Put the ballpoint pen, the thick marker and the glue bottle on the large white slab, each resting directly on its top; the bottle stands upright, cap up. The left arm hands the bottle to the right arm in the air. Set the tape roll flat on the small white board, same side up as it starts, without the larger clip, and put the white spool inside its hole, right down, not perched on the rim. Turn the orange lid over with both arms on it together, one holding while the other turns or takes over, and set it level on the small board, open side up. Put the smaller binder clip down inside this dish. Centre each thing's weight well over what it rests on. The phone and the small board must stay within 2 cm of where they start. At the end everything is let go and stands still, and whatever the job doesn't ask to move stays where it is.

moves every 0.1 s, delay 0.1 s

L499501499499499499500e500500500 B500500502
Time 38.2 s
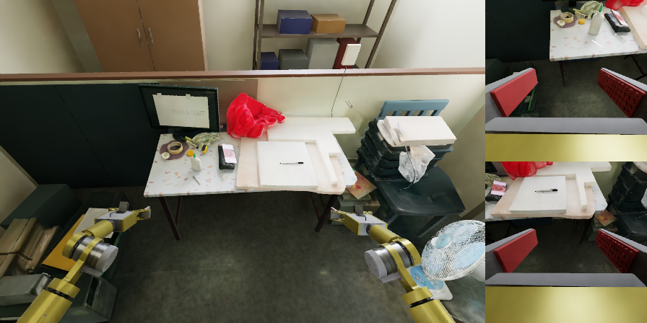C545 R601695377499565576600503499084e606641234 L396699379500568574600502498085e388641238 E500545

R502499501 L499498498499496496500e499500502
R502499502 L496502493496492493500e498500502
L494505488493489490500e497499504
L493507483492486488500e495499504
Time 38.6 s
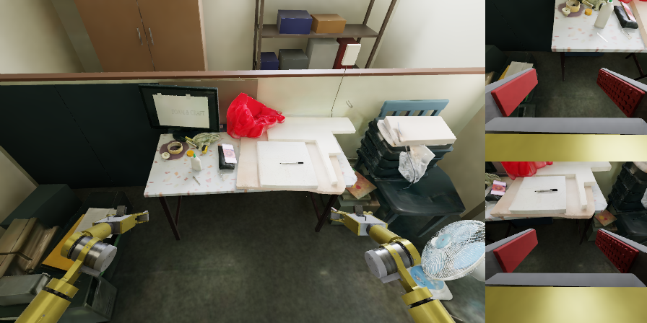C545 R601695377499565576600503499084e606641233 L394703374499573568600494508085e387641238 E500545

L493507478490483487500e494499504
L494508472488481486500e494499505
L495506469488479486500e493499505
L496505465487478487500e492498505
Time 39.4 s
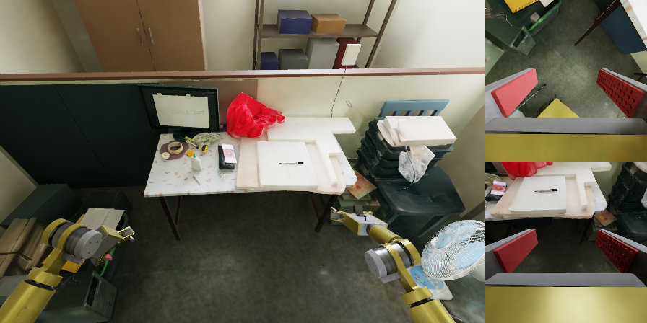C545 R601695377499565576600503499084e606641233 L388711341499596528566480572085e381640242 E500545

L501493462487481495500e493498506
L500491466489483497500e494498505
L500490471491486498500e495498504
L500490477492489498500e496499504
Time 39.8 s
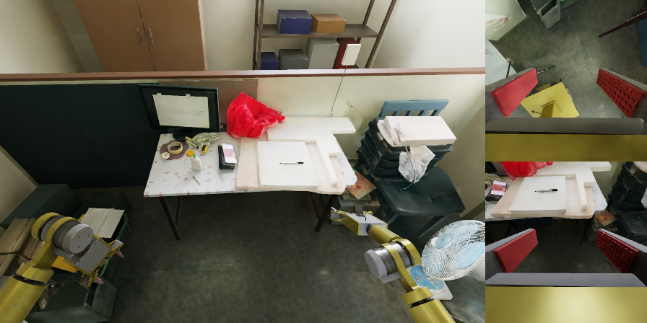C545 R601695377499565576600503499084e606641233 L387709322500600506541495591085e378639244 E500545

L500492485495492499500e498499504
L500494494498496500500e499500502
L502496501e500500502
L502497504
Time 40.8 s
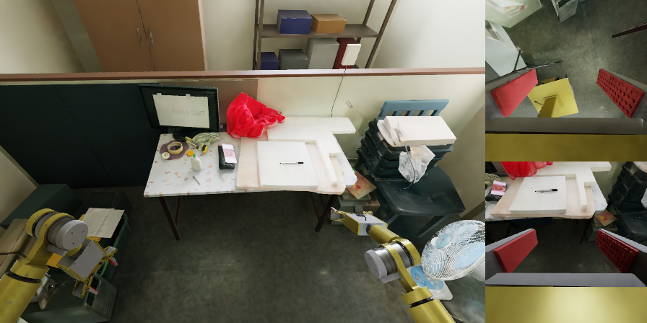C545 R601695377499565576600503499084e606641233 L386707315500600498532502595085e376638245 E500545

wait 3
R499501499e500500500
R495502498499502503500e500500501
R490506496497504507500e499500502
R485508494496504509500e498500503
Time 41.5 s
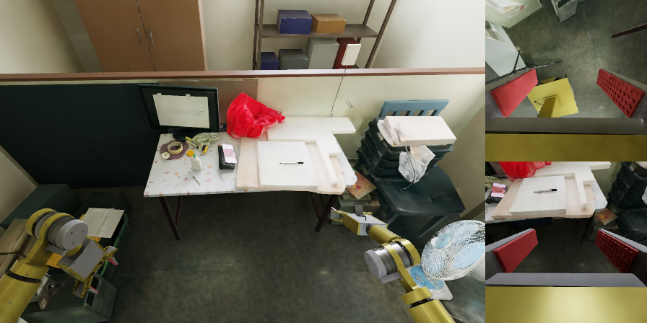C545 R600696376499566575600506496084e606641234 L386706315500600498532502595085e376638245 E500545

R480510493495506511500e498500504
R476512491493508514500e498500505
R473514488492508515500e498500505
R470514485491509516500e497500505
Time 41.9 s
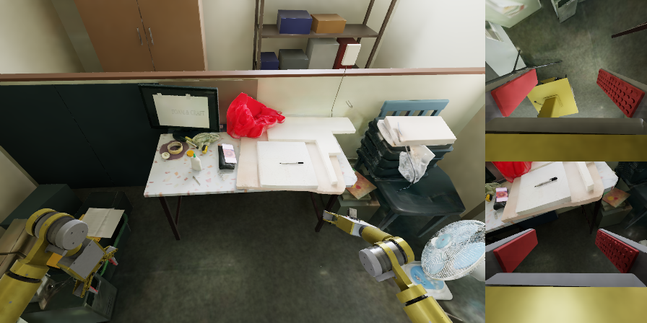C545 R591701373493572569596524485084e605641235 L386706315500600498532502595085e376638245 E500545

R466515482489511517500e497500506
R464515481487512518500e497500508
R462514478487512518500e496500508
R462513476486513517500e496500506
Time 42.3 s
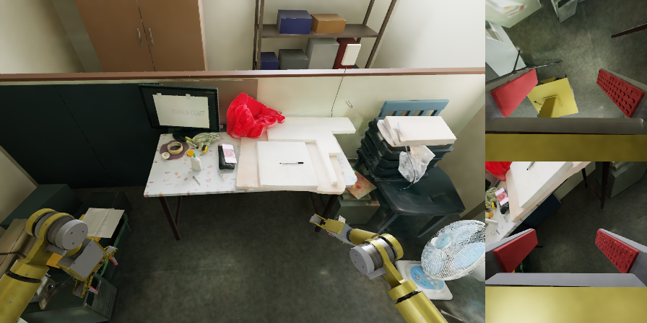C545 R576708365484579558581545462084e604641238 L386706315500600498532502595085e376638245 E500545

R461514472484514516500e496500508
R461511471484514515500e496500508
R462510469483514514500e496500508
R464508468482514512500e496499508
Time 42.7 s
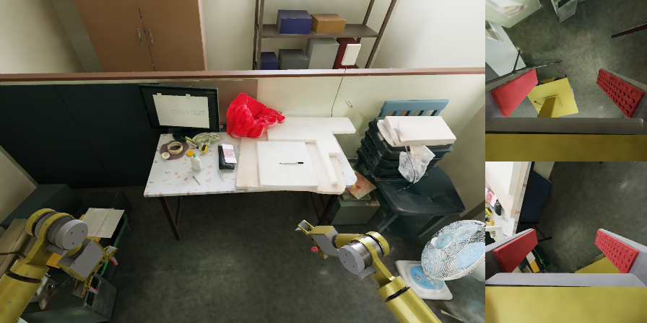C545 R559714352474586543556550434084e603641241 L386706315500600498532502595085e376638245 E500545

R466507466482513510500e496499508
R468505466483513509500e496500506
R471504466483513508500e497500505
R474503466483513506500e497499506
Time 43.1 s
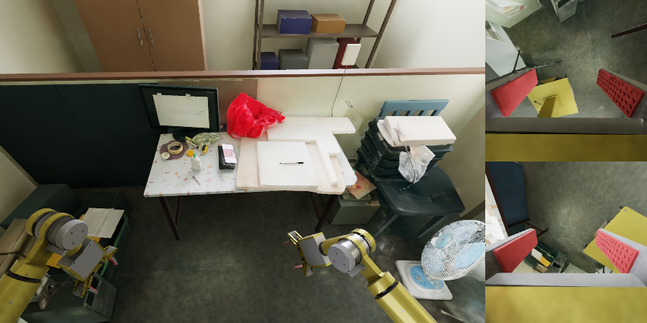C545 R544717337466591525532536412084e601641245 L386706315500600498532502595085e376638245 E500545

R478502468485512504500e496499506
R480501470486510503500e497499505
R483500472487509502500e497499506
R487499476489508501500e497499505
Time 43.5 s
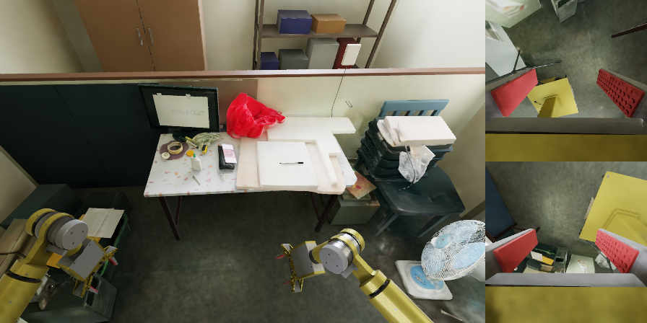C545 R534718323463593510513515402084e600641247 L386706315500600498532502595085e376638245 E500545

R490499480490506501500e497499504
R492499484492505500500e497499504
R494499489495504500500e499500502
R496499493497502500500e500500500
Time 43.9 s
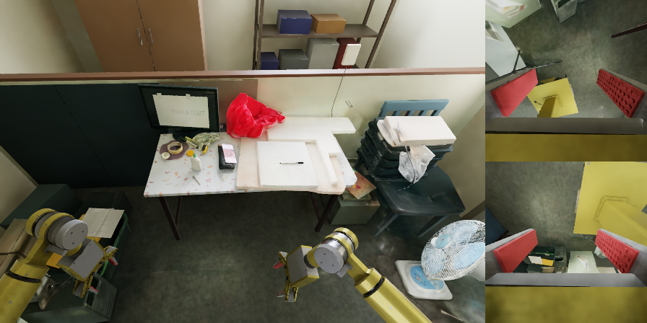C545 R529717315463593500503502400084e599640249 L386706315500600498532502595085e376638245 E500545

R499500497e500500500
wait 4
B505498500
B509497500
B514495500
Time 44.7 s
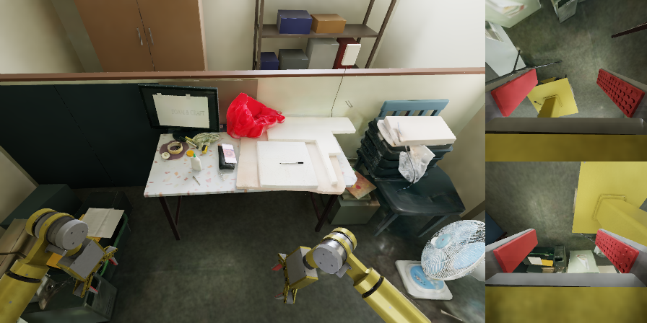C545 R529717314463593499502500400084e599640249 L386706315500600498532502595085e376638245 E500545

B517494501
B518494501
B518493500
B518493501
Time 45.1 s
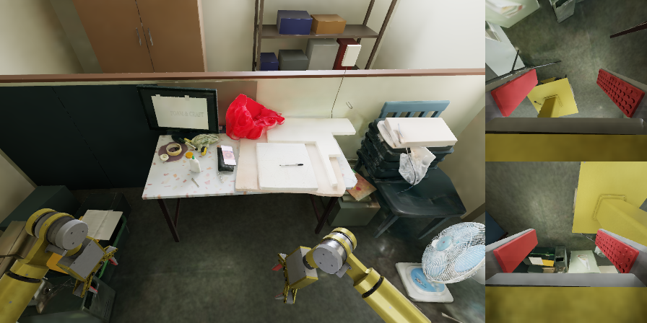C546 R531720312463593499502500400084e601643248 L389709314500600498532502595085e378641244 E500545

B518493501
B519493501
B519494501
B519494501
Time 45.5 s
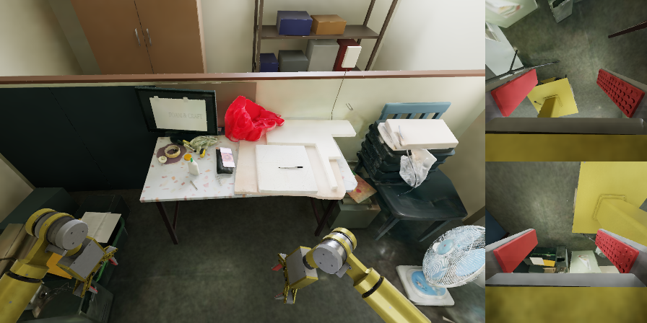C546 R534718314463593499502500400084e604641249 L392707315500600498531502595085e382639244 E500545

B518493500
B518493500
B518493501
B518493501
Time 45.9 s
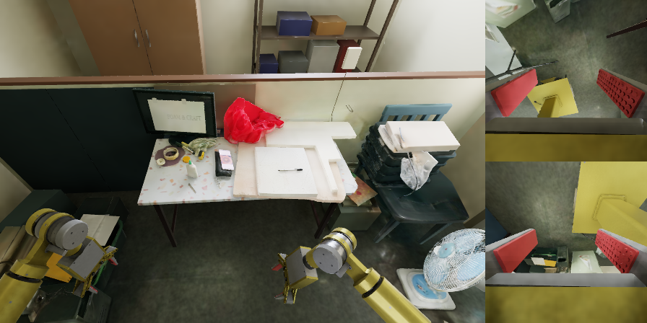C546 R532720314463593499502500400084e603643250 L390709315500600498531502595085e380641245 E500545

B518493501
B518493501
B519493501
B519494500
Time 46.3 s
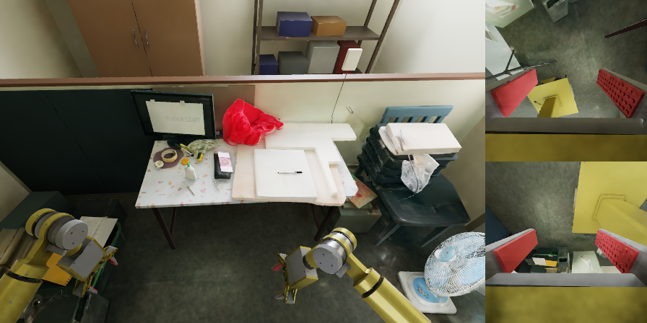C546 R534722315463593499502500400084e604645251 L391711316500600498531502595085e382643245 E500545

B519494500
B518494501
B518493501
B518493501
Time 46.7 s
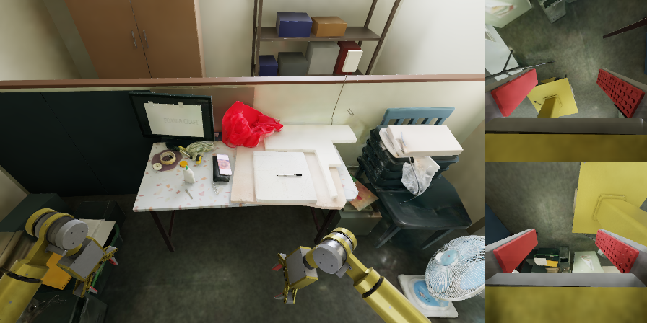C546 R531719309463593499502500400084e600642244 L388709311500600498532502595085e378641240 E500545

B518493501
B518493500
B518493500
B518493501
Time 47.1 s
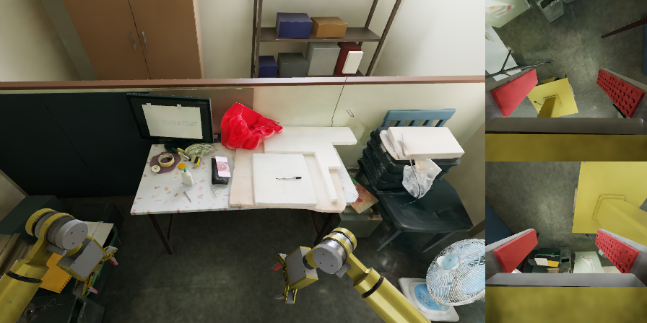C546 R531721314463593499503500400084e602644250 L389710314500600498531502595085e379642244 E500545

B519493501
B519493501
B519493501
B518494501
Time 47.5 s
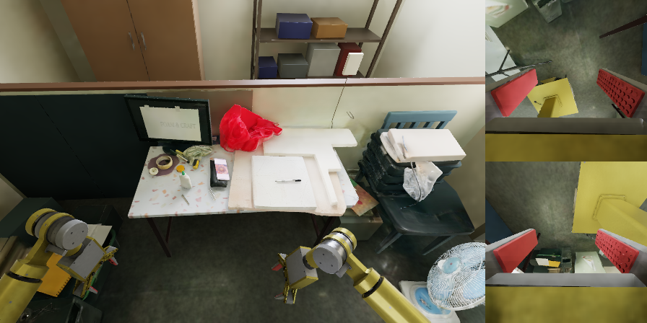C545 R531718317463593499503500400084e601642253 L388708317500600498531502595085e379640247 E500545

B518494501
B518494500
B518493501
B518493501
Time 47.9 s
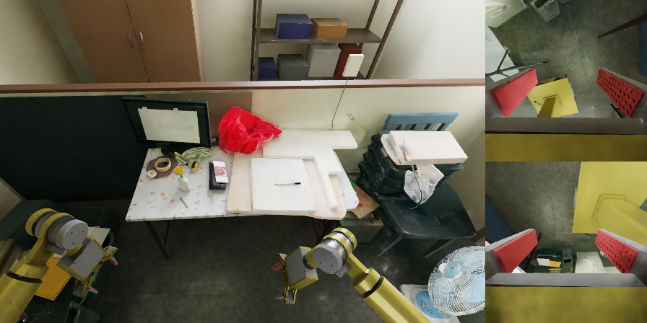C546 R537717314463593499503500400084e607640250 L395706314500600498531502595085e385638244 E500545

B518493500
B518493500
B519493501
B519493501
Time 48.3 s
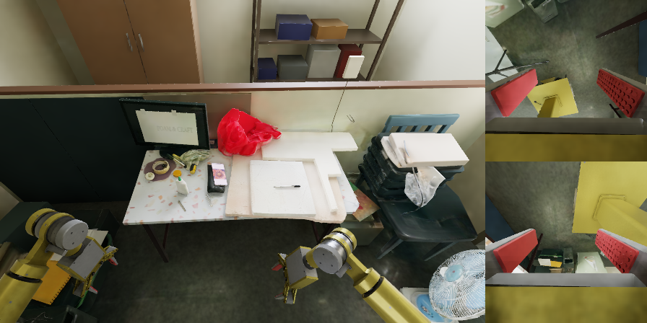C547 R538724313463593499501500400084e608647248 L396713315500600498532502595085e385645245 E500545

B519493501
B518493501
B518493501
B518494501
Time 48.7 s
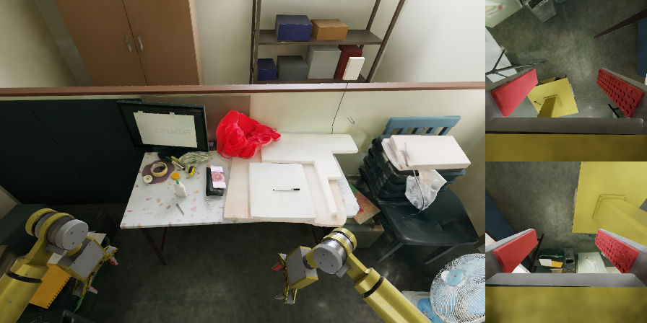C546 R533721315463593499503500400084e604644251 L391710315500600498531502595085e382642245 E500545

B518494500
B518494500
B518493501
B518493501
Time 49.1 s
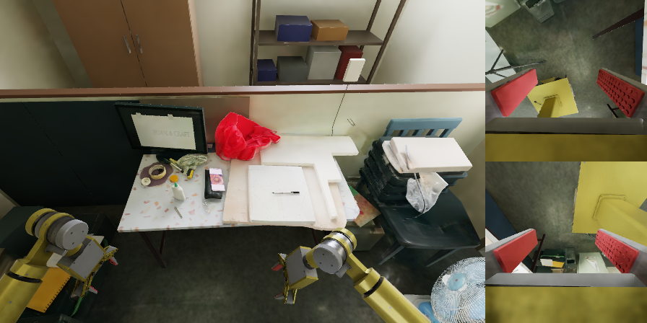C546 R534720314463593499503500400084e605643250 L392709313500600498531502595085e383641243 E500545

B519493501
B519493501
B519493501
B518493500
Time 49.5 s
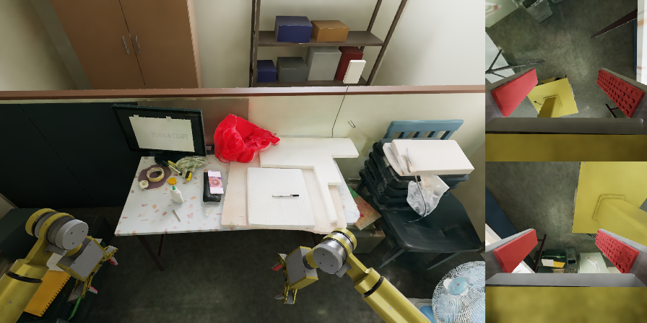C546 R531721315463593499502500400084e601644250 L389710316500600498532502595085e379642246 E500545

B518493500
B518493501
B518493501
B518493501
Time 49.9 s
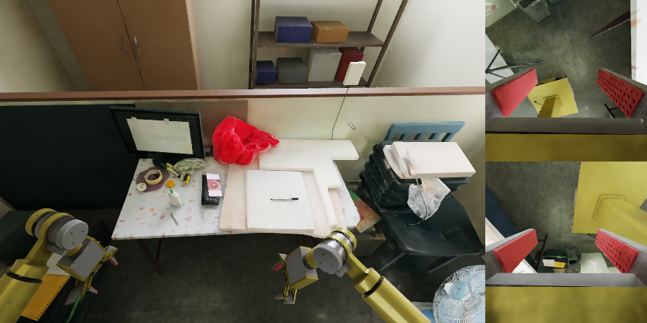C546 R532723313463593499502500400084e602646248 L389712314500600498532502595085e380644243 E500545

B518494501
B518494500
B519494500
B519493501
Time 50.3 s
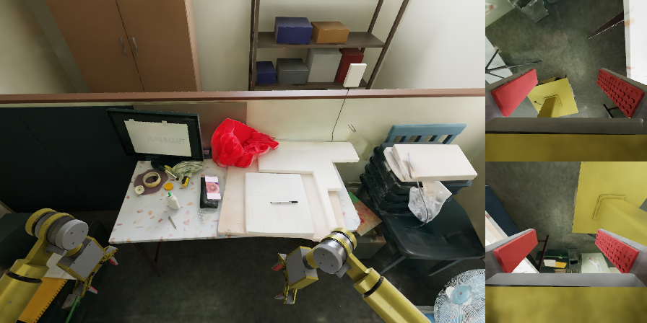C546 R531720315463593499501500400084e601643250 L389709317500600498532502595085e378641247 E500545

B519493501
B518493501
B518493501
B518493501
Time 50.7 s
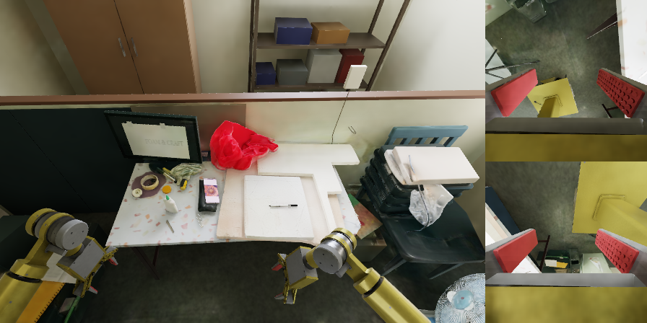C546 R534723314463593499502500400084e604646249 L392712315500600498532502595085e381644245 E500545

B518493500
B518493500
B518493501
B518493501
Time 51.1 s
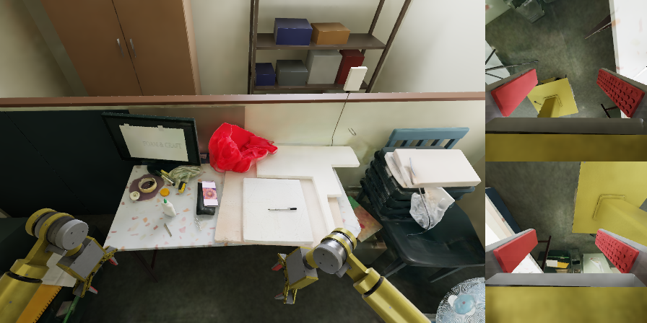C546 R537724318463593499502500400084e607647254 L395713319500600498531502595085e385645249 E500545

B519494501
B519494501
B519494500
B518493501
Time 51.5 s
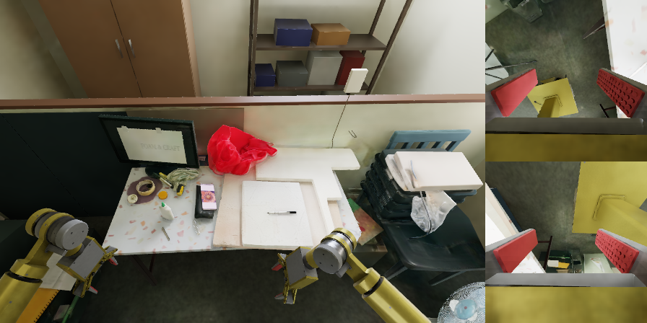C546 R529717310463593499502500400084e599641245 L387707312500600498532502595085e377639242 E500545

B518493501
B518493501
B518493500
B518493501
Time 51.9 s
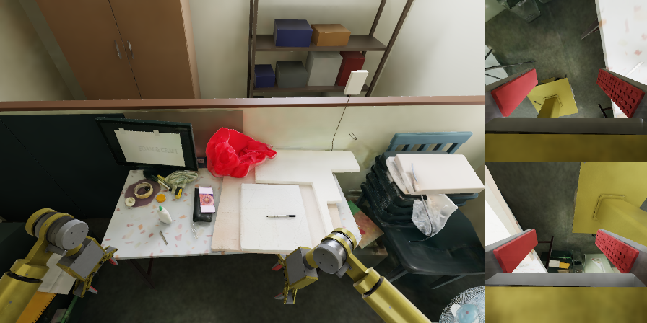C546 R532721316463593499503500400084e603644252 L390710316500600498531502595085e381642246 E500545

B518493501
B518493501
B518493501
B519493501
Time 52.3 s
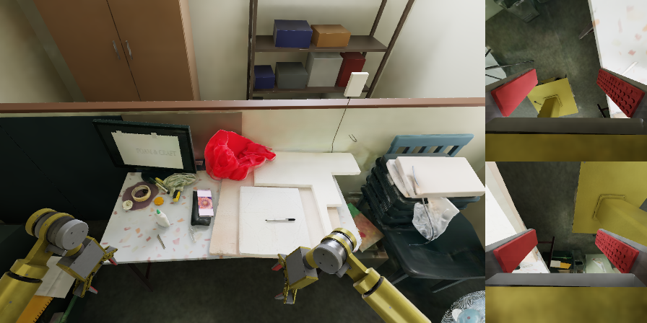C546 R533720318463593499502500400084e603643254 L391709319500600498531502595085e381641249 E500545

B519493500
B519494500
B518494501
B518494501
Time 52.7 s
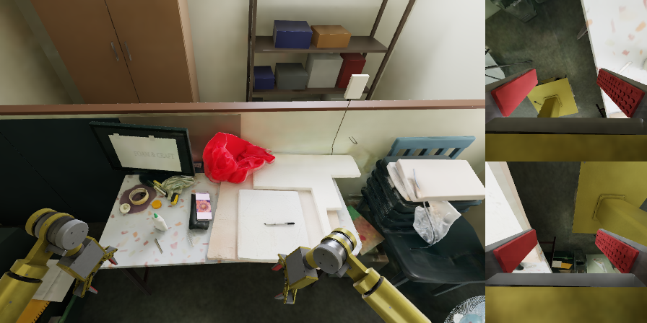C546 R530722315463593499502500400084e600645251 L388711316500600498531502595085e378643246 E500545

B518493501
B518493501
B518493501
B518493500
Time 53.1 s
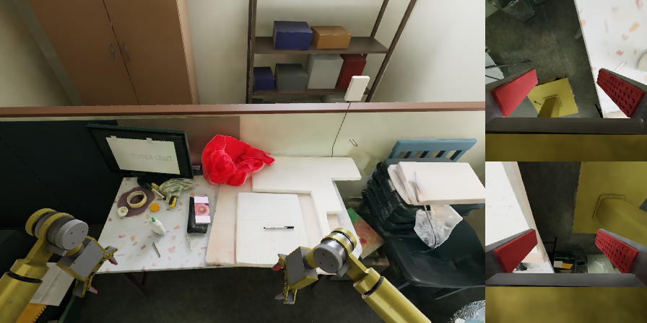C546 R531720314463593499502500400084e601643250 L388709315500600498531502595085e378641245 E500545

B518493500
B519493501
B519493501
B519493501
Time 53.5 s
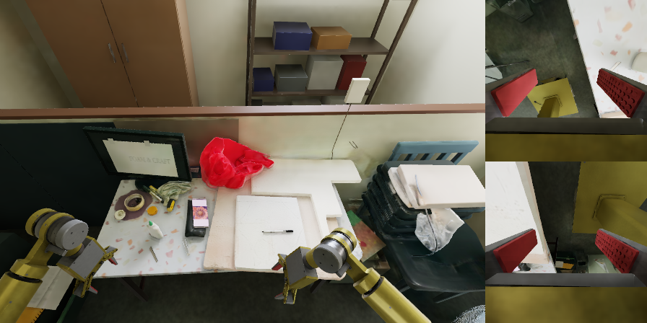C546 R536720314463593499502500400084e606643250 L393709315500600498531502595085e384641244 E500545

B518493501
B518493501
B518494500
B518494501
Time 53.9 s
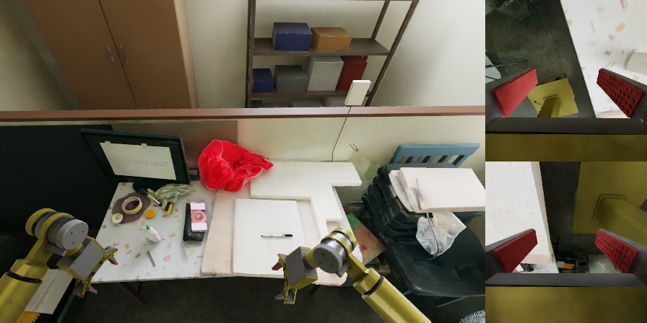C546 R533724313463593499502500400084e603647249 L390713315500600498532502595085e380645244 E500545

B518494501
B518493500
B518493500
B518493501
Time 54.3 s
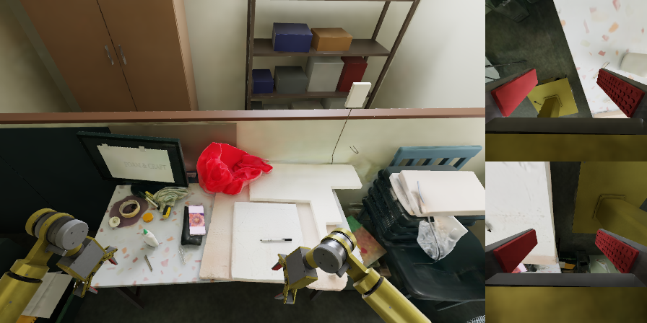C545 R532718318463593499503500400084e603641254 L390707317500600498531502595085e381639247 E500545

B519493501
B519493501
B519493501
B518493501
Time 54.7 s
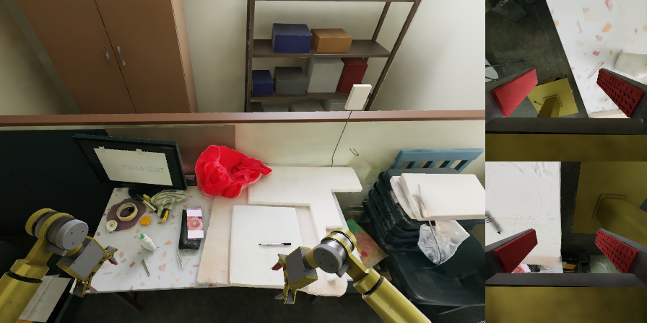C546 R533721313463593499501500400084e602644248 L390710315500600498532502595085e380642245 E500545

B518493500
B518493500
B518493501
B518493501
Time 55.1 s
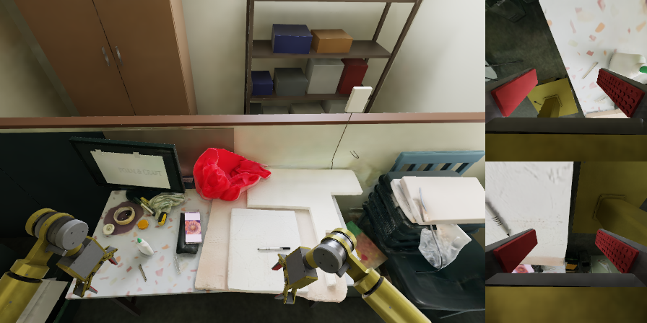C546 R533720314463593499502500400084e603643249 L390709315500600498532502595085e381641245 E500545

B518494501
B518494501
B518494501
B519493501
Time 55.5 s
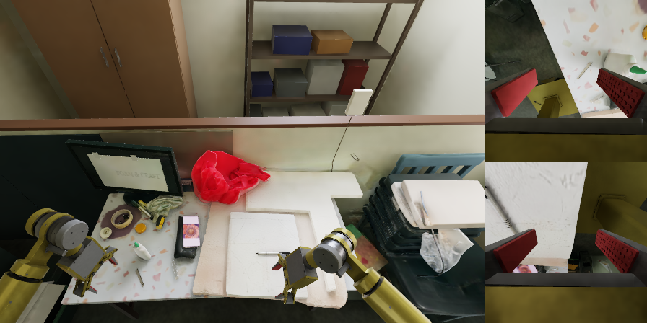C545 R531719315463593499502500400084e601643250 L388709316500600498532502595085e379641245 E500545

B519493500
B519493500
B518493501
B518493501
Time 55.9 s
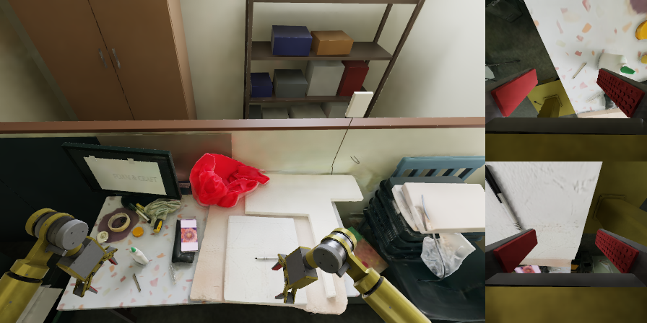C546 R534719315463593499503500400084e604643251 L391709315500600498531502595085e382641245 E500545

B518493501
B518493501
B518493500
B518493500
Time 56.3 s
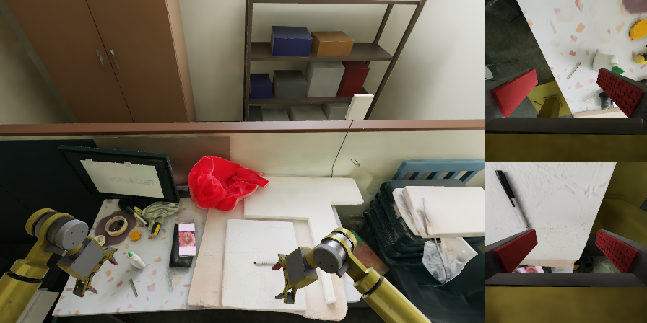C545 R530718315463593499502500400084e600641251 L388707316500600498531502595085e378639246 E500545

B518493501
B518494501
B519494501
B519494501
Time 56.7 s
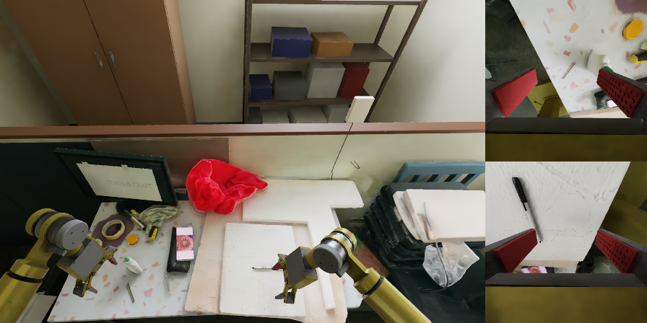C546 R534720315463593499502500400084e605643250 L392709316500600498531502595085e382641245 E500545

B519493501
B518493500
B518493500
B518493501
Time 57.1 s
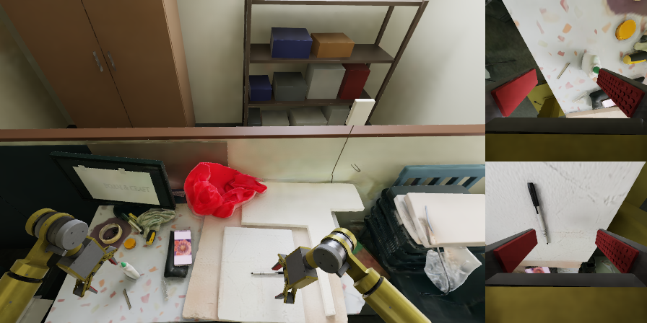C546 R532721314463593499501500400084e601644249 L390710316500600498532502595085e379642246 E500545

B518493501
B518493501
B518493501
B518493501
